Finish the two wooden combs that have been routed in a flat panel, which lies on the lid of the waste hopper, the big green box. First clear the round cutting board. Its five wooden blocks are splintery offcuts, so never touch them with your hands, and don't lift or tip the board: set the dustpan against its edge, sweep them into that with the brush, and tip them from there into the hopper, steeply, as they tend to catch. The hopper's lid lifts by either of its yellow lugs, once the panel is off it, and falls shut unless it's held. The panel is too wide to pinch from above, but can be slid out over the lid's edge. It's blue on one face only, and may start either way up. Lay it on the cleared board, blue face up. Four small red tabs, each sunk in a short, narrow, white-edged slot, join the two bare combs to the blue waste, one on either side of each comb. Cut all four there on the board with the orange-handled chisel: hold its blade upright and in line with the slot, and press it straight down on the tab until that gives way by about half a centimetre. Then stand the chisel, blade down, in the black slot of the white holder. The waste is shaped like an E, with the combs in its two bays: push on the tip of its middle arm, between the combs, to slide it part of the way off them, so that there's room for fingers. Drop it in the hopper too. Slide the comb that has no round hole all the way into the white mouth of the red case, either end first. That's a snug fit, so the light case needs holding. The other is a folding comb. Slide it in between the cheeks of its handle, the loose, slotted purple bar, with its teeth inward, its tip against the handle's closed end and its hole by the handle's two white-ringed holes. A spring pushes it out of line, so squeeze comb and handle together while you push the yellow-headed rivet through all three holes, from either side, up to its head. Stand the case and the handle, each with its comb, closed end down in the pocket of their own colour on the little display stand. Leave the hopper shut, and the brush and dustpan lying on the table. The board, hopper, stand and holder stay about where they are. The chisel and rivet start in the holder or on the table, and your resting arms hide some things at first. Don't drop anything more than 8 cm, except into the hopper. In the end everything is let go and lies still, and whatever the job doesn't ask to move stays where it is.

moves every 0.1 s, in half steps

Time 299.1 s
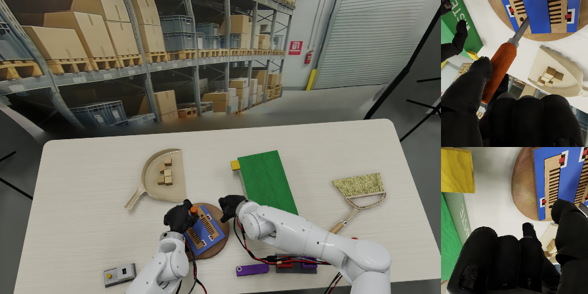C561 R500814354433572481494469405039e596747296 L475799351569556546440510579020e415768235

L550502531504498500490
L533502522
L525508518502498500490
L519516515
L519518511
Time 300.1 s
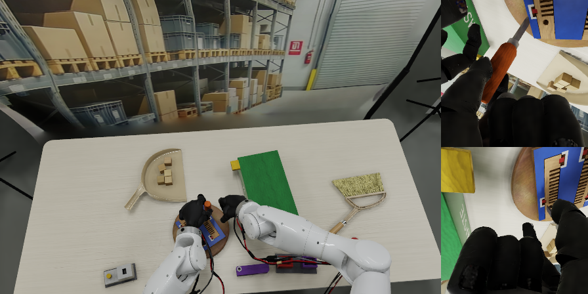C561 R500814354433572481494469405039e596747296 L485804358568554549438508578020e426775241

L498518500
L498512500
L498506500
hold
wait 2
L498506502500498498490
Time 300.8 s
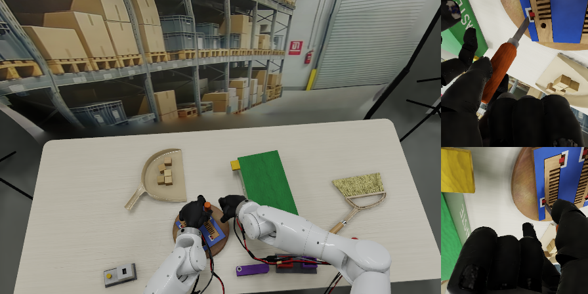C561 R500814354433572481494469405039e596747296 L484806358568554549438508578020e427775240

L498510500498498496490
L500516498
L500516500
L500512500
L500512498
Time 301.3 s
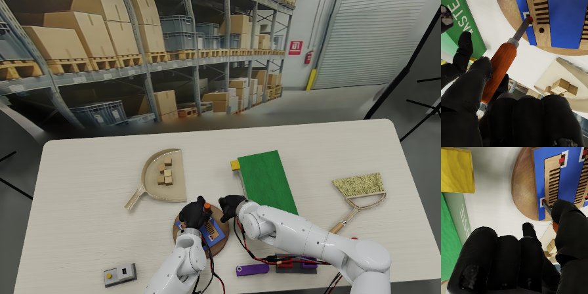C561 R500814354433572481494469405039e596747296 L484809358569554549437509577020e428776240

L500514498
L500518496
L498516496
L498514496
L498512496
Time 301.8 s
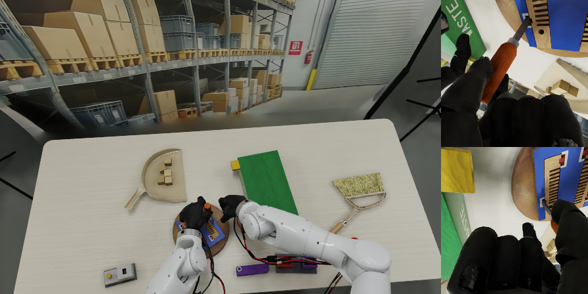C561 R500814354433572481494469405039e596747296 L484810358569553550437509578020e429776239

L500510496
L500510496
L498510496
L498508496
L500508496
L500508496
L500484496
L500460496
L506464474
L511478453
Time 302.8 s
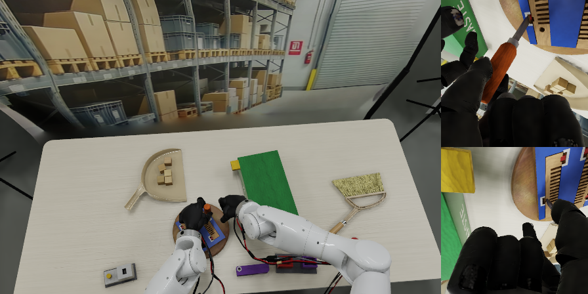C561 R500814354433572481494469405039e596747296 L484806356569554549437510577020e427775239

L512498441
L511498449
L509496460
L505496478
L505494484e508504476
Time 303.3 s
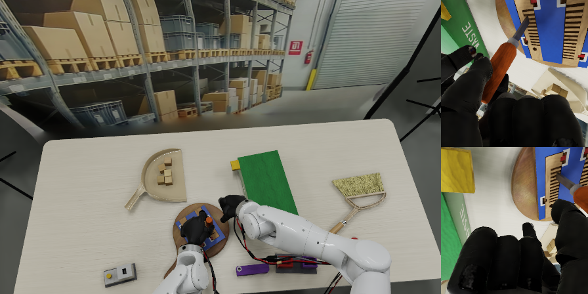C561 R500814354433572481494469405039e596747296 L486807344569554549437510577020e425774229

L503494482e510504475
L505494480
L503494486
L503492488
L503492488
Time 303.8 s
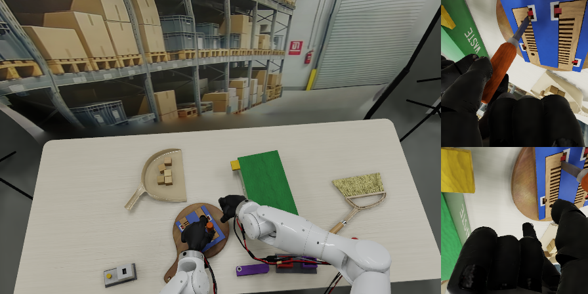C561 R500814354433572481494469405039e596747296 L487808339569554548437511577020e426775225

L503492488
L503494490
L502494496e507502486
L500492500e507502490
L500492502
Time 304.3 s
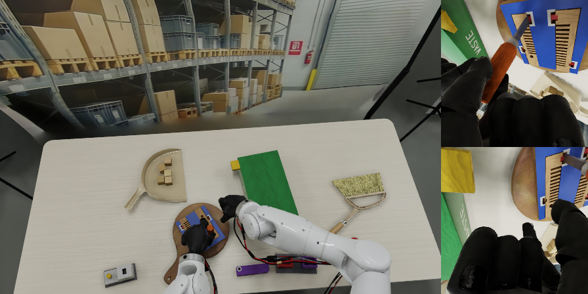C561 R500814354433572481494469405039e596747296 L487808337569554548437510577020e427775223

L500492502
L502492502
L502492502
L500492502
L500494502
hold
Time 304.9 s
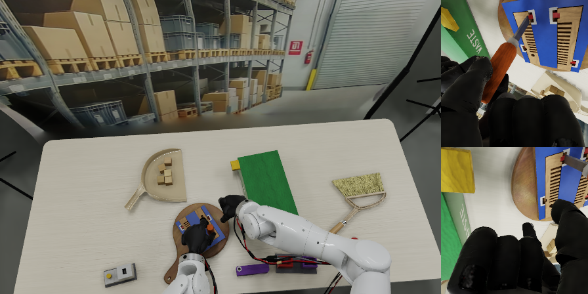C561 R500814354433572481494469405039e596747296 L488807337569554549437510577019e427775223

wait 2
L500498500502502502490
hold
L500506498
L500512498
L500516498
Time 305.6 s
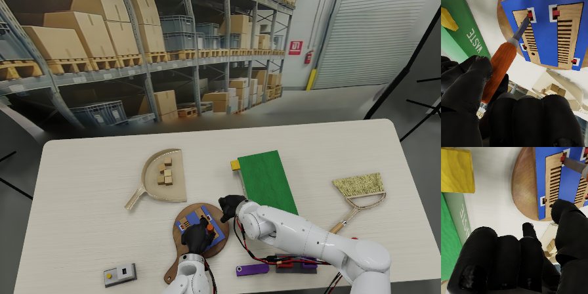C561 R500814354433572481494469405039e596747296 L487808338569554549438508578019e427774222

L500518498
L500518496
L498520494496500502490
L498518494
L500514496e511504491
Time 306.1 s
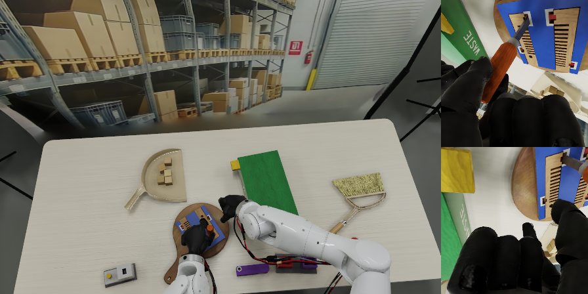C561 R500814354433572481494469405039e596747296 L487810338568554549438508578019e427775222

L500510496e511504491
L498510496
L498510496
L500510496
L500508496
L500508496
L500508496
L500482496
L500458496
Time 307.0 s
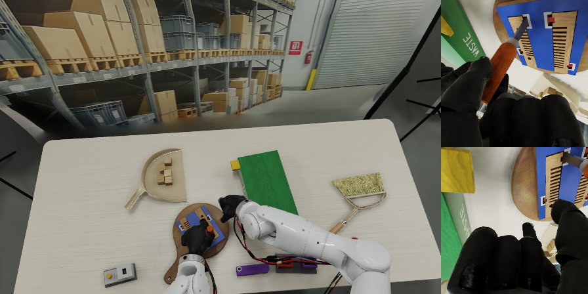C561 R500814354433572481494469405039e596747296 L487809337568556548438510577019e428775221

L490464493504502498490
L480480493508502497490
L475498486
L486494493
L490492497
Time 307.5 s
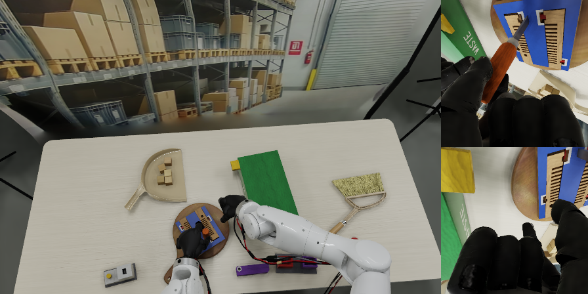C561 R500814354433572481494469405039e596747296 L484808334569554548438510578019e425772217

L488492497
L486492495e501496482
L488492495504500498490e501496480
L488494495
L488494497
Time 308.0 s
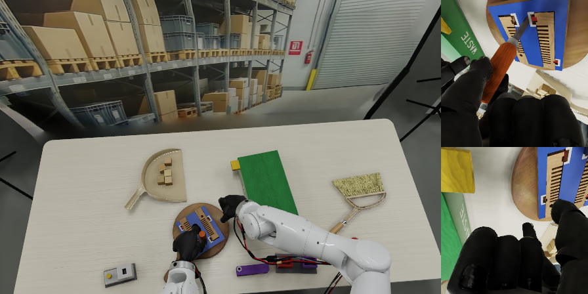C561 R500814354433572481494469405039e596747296 L481808332570553548439510578019e424771214

L492490499
L498490502
L500490504
L500490504
L500490504
L500490504
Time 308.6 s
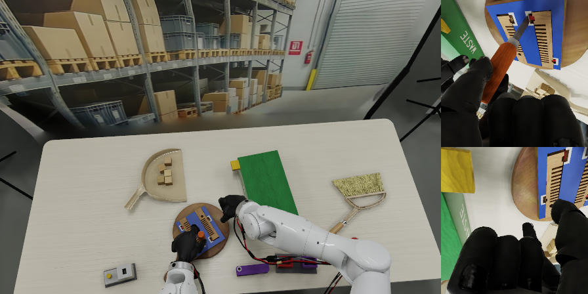C561 R500814354433572481494469405039e596747296 L480808332570553548438509578019e424771213

L500492504
L500494502
hold
hold
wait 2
L500500500500500502490
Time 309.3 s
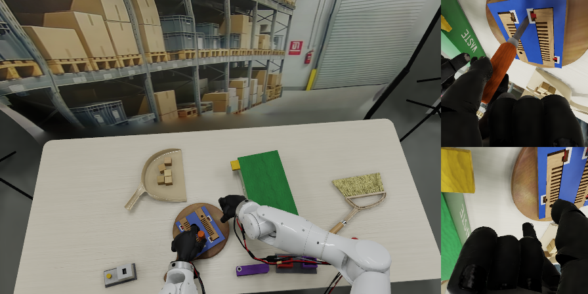C561 R500814354433572481494469405039e596747296 L480807332569553549438509578019e423771214

L498500498498502506490
L500506496
L500512498
L500514498
L500516498
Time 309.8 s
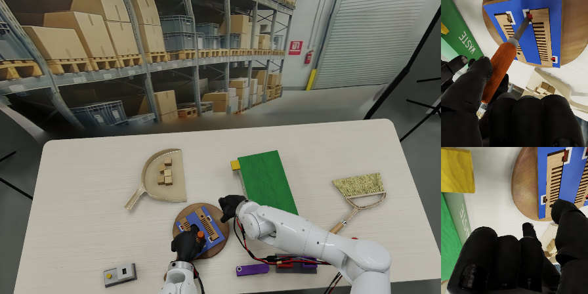C561 R500814354433572481494469405039e596747296 L479808332569555548439508579019e423770214

L502518498496500500490
L500520496
L500516496
L500514496
L500514496
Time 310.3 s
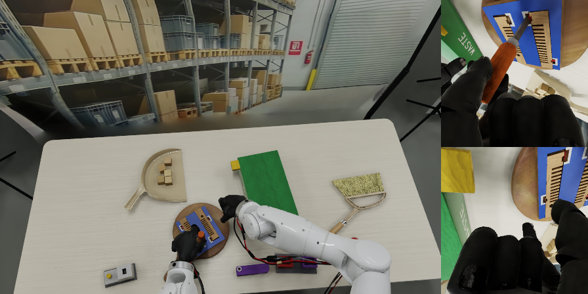C561 R500814354433572481494469405039e596747296 L480809332569555548439508579019e423771214

L500512496
L500512494
L500512494
L500510496
L500508496
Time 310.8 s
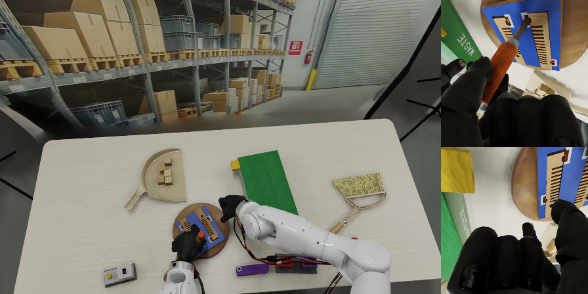C561 R500814354433572481494469405039e596747296 L480810332569555547439508579019e423771214

L500508496
L500484496
L500460496
L481464517
L460482535
L445496544
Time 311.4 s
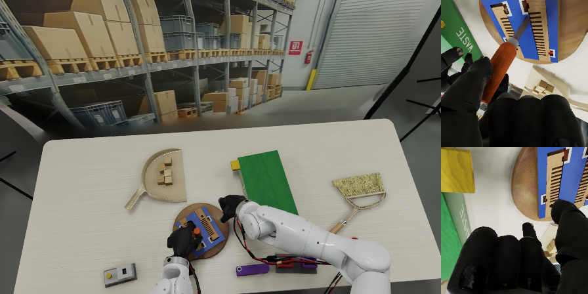C561 R500814354433572481494469405039e596747296 L475806335569555546439510579019e420769216

L443498544504500500490
L464496528
L466498524
L470498526
L464498530
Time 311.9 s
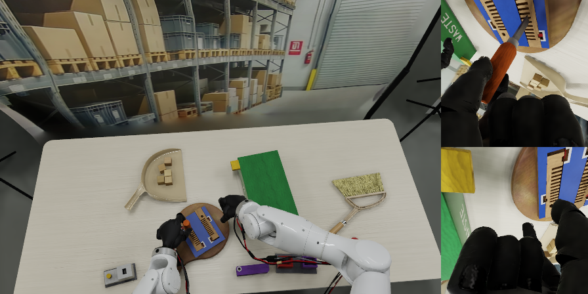C561 R500814354433572481494469405039e596747296 L466807342570555547440509579019e418769219

L479498519
L481496515
L483496515
L481496515
L485496513
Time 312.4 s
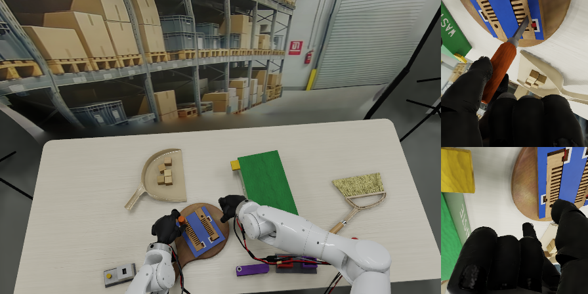C561 R500814354433572481494469405039e596747296 L462807345569555547440509579019e417768221

L485496513
L487496513
L487498511
L489496509
L492496505
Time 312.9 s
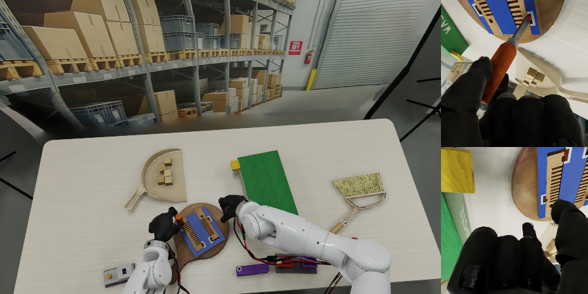C561 R500814354433572481494469405039e596747296 L459807347569555547439509579019e417768222

L496494504
L498496504
L500496502
L500496502
L500496502
L500496502
L500496502
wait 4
L500500500500502500490
L500500500500504500490
L498508500
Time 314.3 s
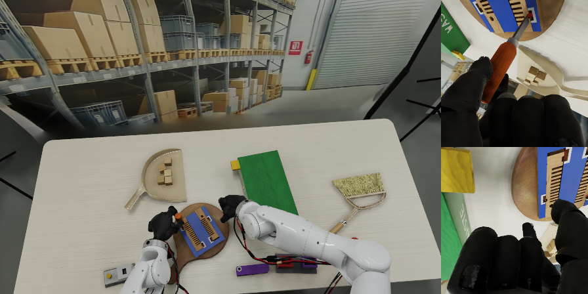C561 R500814354433572481494469405039e596747296 L459807347570555546441509580019e416768223

L498516500
L500514500
L502514498
L500514498
L500518496
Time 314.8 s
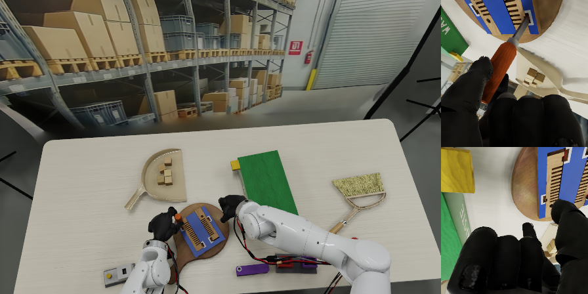C561 R500814354433572481494469405039e596747296 L459809348570554546441508580019e417768223

L500516496
L500514496
L502512494
L502510494
L500510494
L500510494
L500510496
